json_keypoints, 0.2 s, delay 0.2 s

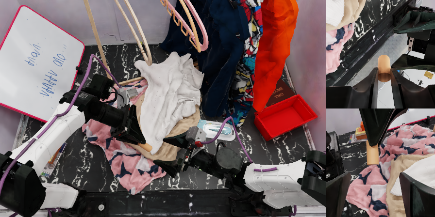R 137 17 180, 39 92 9, 92 -38 -11, 77. L 167 84 193, -9 -77 -63, -12 -62 77, 20. Camera -173 8 957, 51 0 -86, -2 -100 -1
{"right": {"points": [90.1, -92.9, 168.7, 92.1, 35.4, 185.0, 181.1, -1.1, 174.4]}, "left": {"points": [177.6, 176.2, 269.2, 164.5, 71.4, 208.9, 169.4, 96.2, 177.9]}}

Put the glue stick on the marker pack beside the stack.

{"right": {"points": [99.8, -130.6, 176.8, 110.7, -2.1, 206.1, 207.4, -55.9, 195.0]}, "left": {"points": [158.8, 233.7, 265.8, 159.8, 142.5, 186.4, 164.1, 164.1, 167.0]}}
